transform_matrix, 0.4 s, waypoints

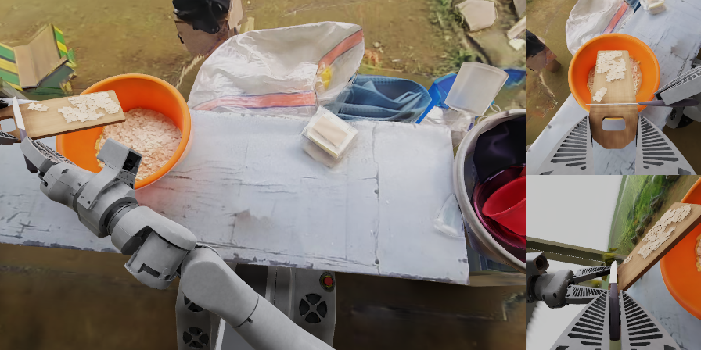R 448 379 276, 50 86 -11, 10 -19 -98, 15. L 499 464 271, 17 -28 -94, -84 -54 1, 78. Camera 240 -76 767, 35 7 -94, 8 -100 -4
right matrix: 0.863 0.101 0.496 0.448 -0.473 -0.187 0.861 0.379 0.180 -0.977 -0.114 0.276; gripper: 0.015
left matrix: 0.510 -0.842 0.173 0.499 -0.795 -0.539 -0.279 0.464 0.328 0.006 -0.945 0.271; gripper: 0.078

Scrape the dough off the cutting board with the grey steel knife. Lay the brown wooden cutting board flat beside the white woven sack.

right matrix: 0.863 0.098 0.495 0.446 -0.474 -0.180 0.862 0.381 0.174 -0.979 -0.109 0.278; gripper: 0.000
left matrix: 0.511 -0.843 0.169 0.496 -0.796 -0.538 -0.276 0.466 0.324 0.007 -0.946 0.271; gripper: 0.039
